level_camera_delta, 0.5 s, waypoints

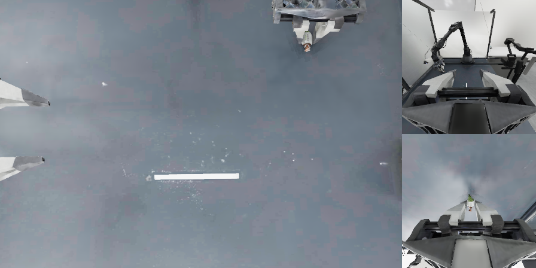R 198 761 417, 0 99 -15, 100 0 -1, 19. L -185 494 151, 100 1 1, 1 -2 -100, 62. Camera 795, 0 96 29, 100 0 0

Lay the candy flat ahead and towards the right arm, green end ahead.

R516521500497496499488 L500500500500500500500
